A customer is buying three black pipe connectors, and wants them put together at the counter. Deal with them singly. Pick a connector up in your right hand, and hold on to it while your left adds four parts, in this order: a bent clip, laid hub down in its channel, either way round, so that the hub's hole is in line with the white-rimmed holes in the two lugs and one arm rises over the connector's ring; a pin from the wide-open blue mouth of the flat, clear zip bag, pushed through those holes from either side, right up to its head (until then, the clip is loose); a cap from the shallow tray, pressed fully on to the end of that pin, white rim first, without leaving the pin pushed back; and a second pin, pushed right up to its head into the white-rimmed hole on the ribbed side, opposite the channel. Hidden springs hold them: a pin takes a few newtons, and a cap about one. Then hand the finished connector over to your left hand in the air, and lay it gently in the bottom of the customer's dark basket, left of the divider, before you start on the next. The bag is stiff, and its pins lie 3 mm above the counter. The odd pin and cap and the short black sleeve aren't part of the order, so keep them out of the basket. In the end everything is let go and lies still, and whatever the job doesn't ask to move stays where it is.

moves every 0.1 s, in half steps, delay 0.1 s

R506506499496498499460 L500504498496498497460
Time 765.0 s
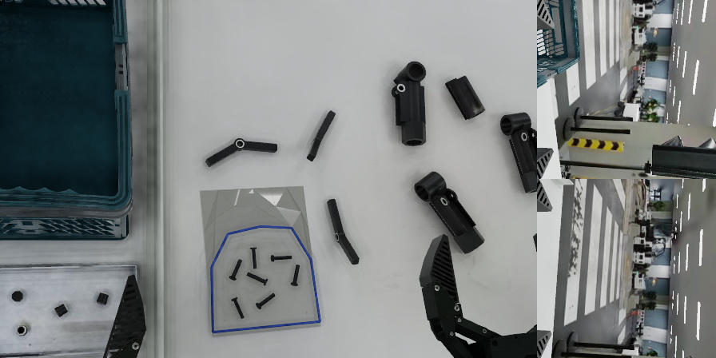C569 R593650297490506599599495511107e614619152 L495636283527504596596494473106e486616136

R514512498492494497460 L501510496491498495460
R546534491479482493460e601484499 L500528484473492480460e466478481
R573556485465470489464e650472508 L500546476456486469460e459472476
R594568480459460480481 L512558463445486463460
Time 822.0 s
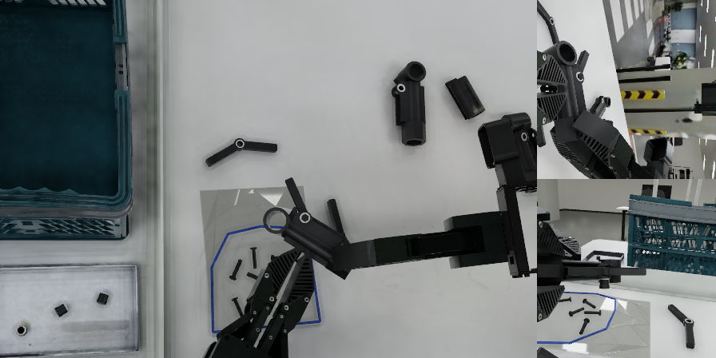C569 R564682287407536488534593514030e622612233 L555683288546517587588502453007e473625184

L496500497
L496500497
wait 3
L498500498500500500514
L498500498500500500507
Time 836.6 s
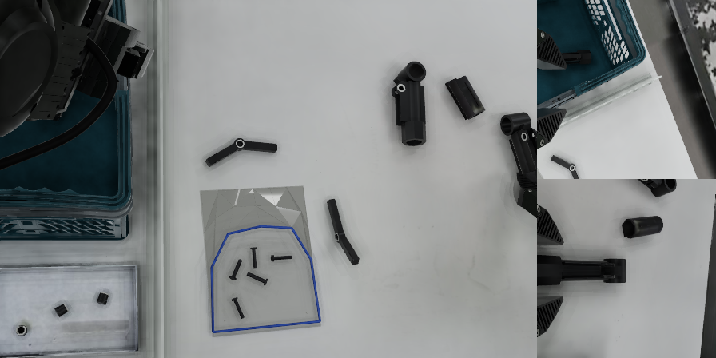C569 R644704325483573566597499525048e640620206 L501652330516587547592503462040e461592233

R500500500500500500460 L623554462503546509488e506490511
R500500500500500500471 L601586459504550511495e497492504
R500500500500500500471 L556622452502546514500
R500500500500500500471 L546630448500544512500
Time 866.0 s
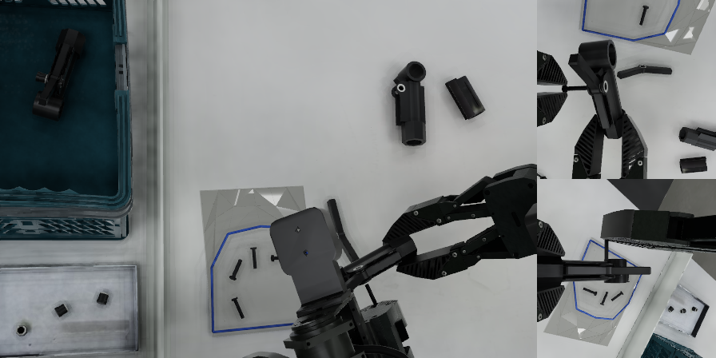C569 R581680290440578482450481584030e649605227 L576678272548583530578445528007e466609220

L497500504
L495500505
L493500507
L493498507
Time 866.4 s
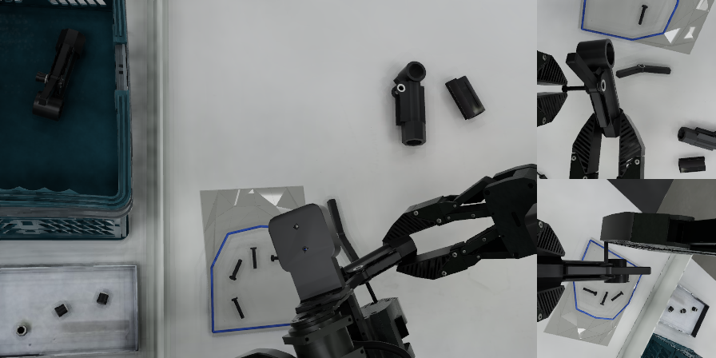C569 R581680290440578482450481584030e649605227 L576677272548583530578445529007e466609220

L493500505
L495500505
L495500505
L495502505
L495502503
L495500503
L495500503
L495500503
L495500503
L495502503
L495502503
L495500503
L495500503
L495502503
L497502504
L497502504
L495502503
L495502503
L497502504
L497502504
L495502503
L495502503
L497502504
L497502504
L495502503
L495502503
L498502500
L501504496
L501504496
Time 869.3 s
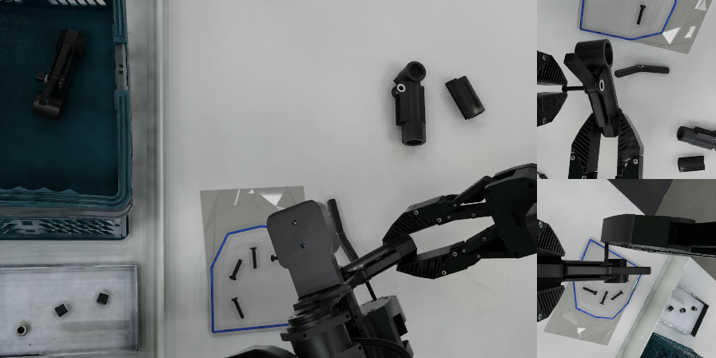C569 R580679290439578482450480584030e649605227 L575677273548583530578444529007e466609220

L501502496
L501502496
L501502496
L498502498
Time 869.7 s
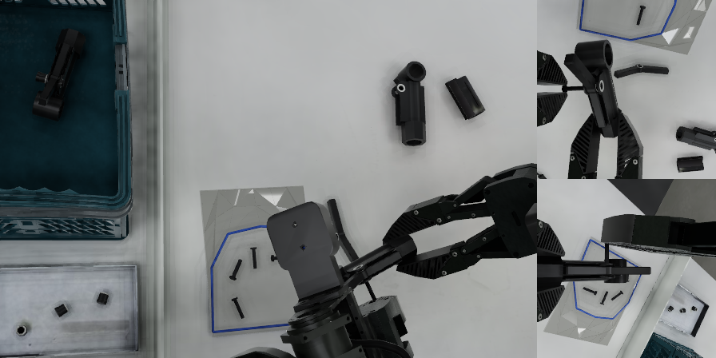C569 R581679290440578482450480584030e649605227 L575677273548583530578445529007e466609220

L498502500
L498502502
L498500502
L498500502
L500500502
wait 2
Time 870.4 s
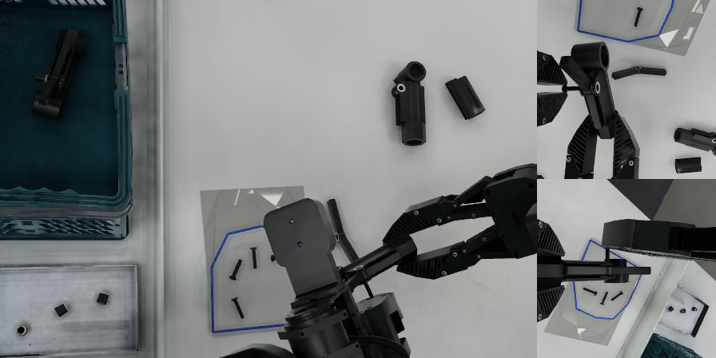C569 R581680290440578482450481584030e649605227 L574677274547583530578445529007e465609220

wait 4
L500500500
L498500502
L495498509
L492496515
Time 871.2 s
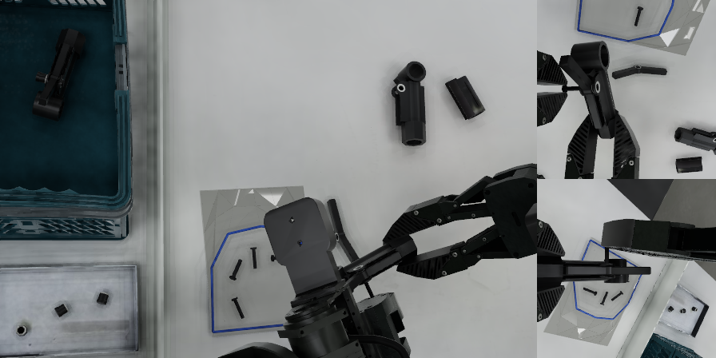C569 R581680290440578482450481584030e649605227 L575677274548583529578445529007e465608220

L489494519
L487494520
L489496519
L489496519
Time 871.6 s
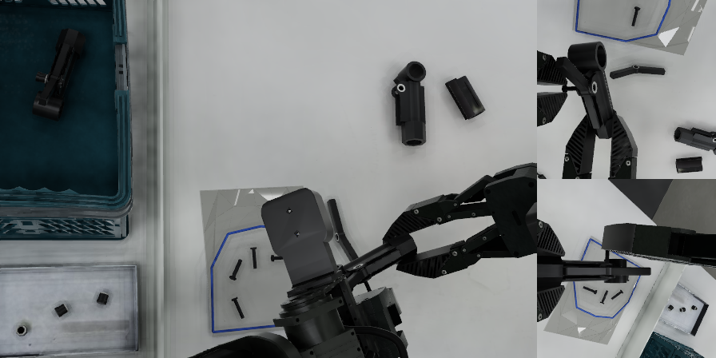C569 R580679290439577482450480584030e649605227 L574677275548583528578445528007e465608221

L494498511
L497500506
L497500504
hold
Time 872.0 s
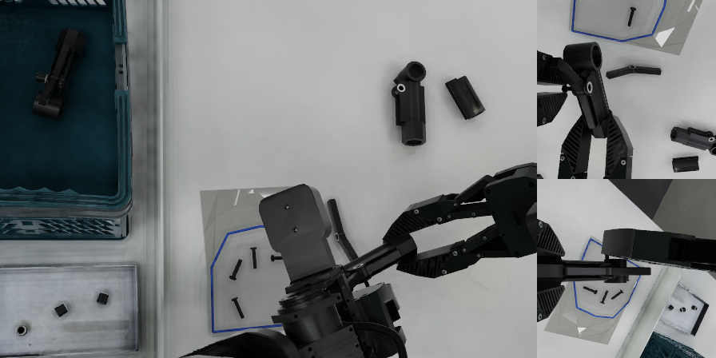C569 R581679290439578482450480584030e649605227 L573677276548583529578445529007e465607221

L497500504
L497500504
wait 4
L498500502498498500514
L498500502498498500507
L500500498500500500505
L503502490
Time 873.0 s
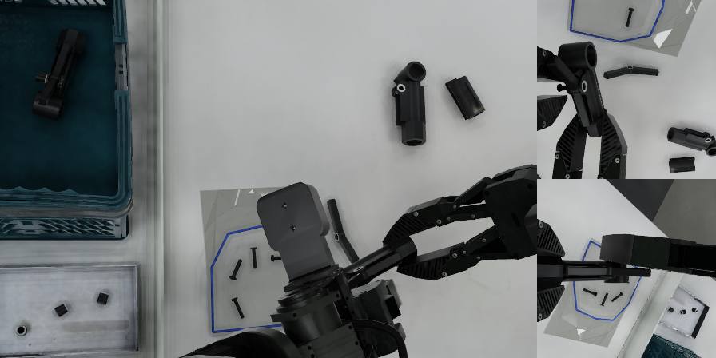C569 R581680289440578481449481584030e649605227 L573676276548583530578445530014e465608221

L506504489502498500500
L508506485504496501500
L511510483515488506500
L511510483527482512500
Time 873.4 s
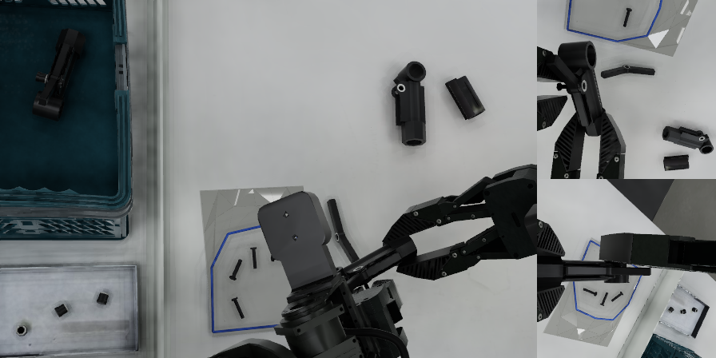C569 R581680290440578482450481584030e649605227 L573676277545582536578444530014e466609219

L516512476529480510500
L516514474527480510500
L514516476515488506500
L511514477
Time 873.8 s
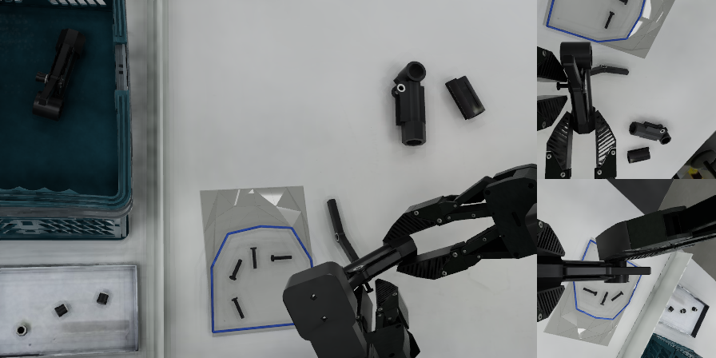C569 R581680290440578482449481584030e649605227 L574677276531574559577444530014e473616214

L501506494500500502487
L500504498500500502487
L498502502500502500492
L495500505
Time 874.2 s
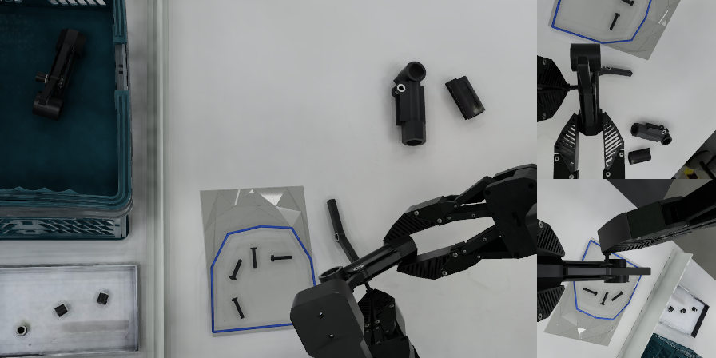C569 R581680290440578482450481584030e649605227 L575678276530574560577444530000e475618213

L492498511
L491496517
L489496519
L489494519e494500497
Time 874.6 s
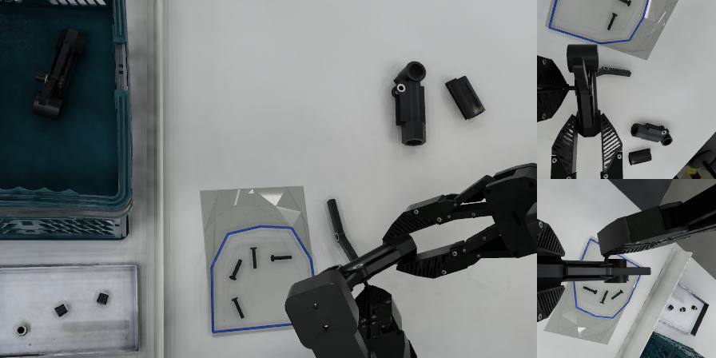C569 R580679290439577482450480584030e649605227 L574678277531574559578444529000e474617213

R503502496 L487496518e497500495
R503504494 L487496516
R501504492 L490498515
R503506492 L490498513
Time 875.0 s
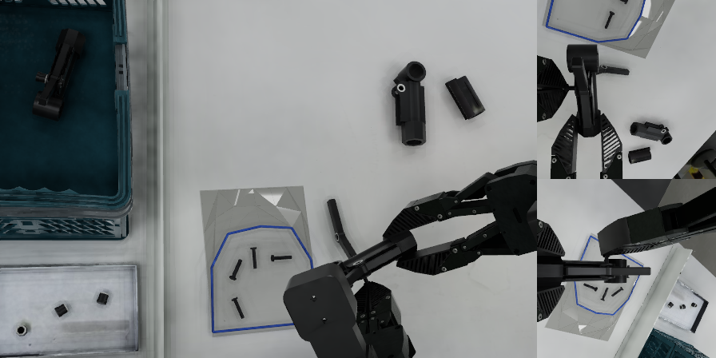C569 R580679291439577483450479584030e649605227 L574677278532574559578444529000e473617213

R503506492 L490498513
R503506490 L490498513
R503506490 L490498513
R503506490 L490498513
R503506490 L490498513
R503506490 L490498513
R503506490 L493500507
R503506490 L495500503
R503506490 L498502498
R503506490 L501504492
R503506494 L501504492
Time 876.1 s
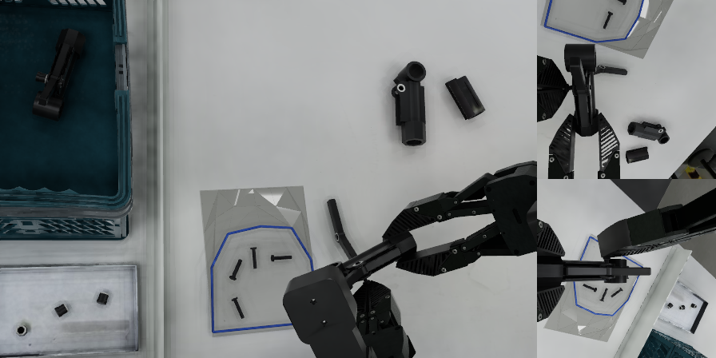C569 R580679290439577482450480584030e649605227 L573677278531574560578444529000e474617212

L499500494
L502498498
L504498503
L503502505
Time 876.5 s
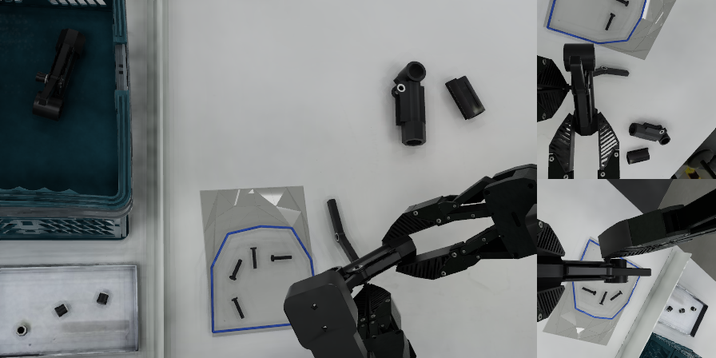C569 R580679290439577482450480584030e649605227 L574677277531574560578444529000e474618212

L503506507
L497506504
L492504501
L492500501
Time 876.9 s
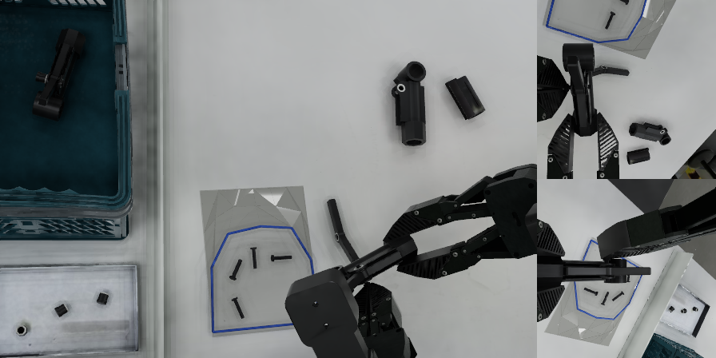C569 R581680290440578482450481584030e649605227 L574678277531574560578444529000e474618212

L494496501
L496498501
L497500504
L497500506
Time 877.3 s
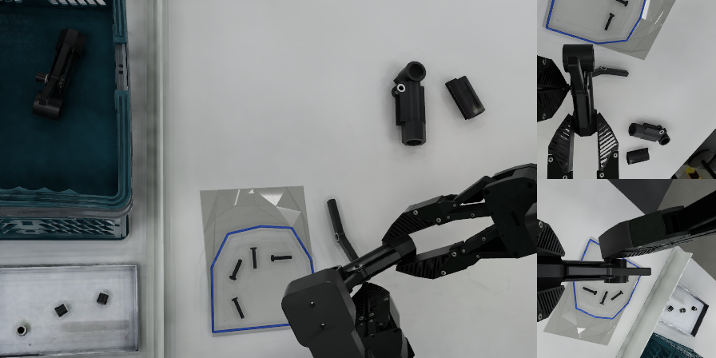C569 R580680290439577482450480584030e648605227 L573678277531574560578444529000e474617212

L497498508
L494498511
L492496515
L492498515
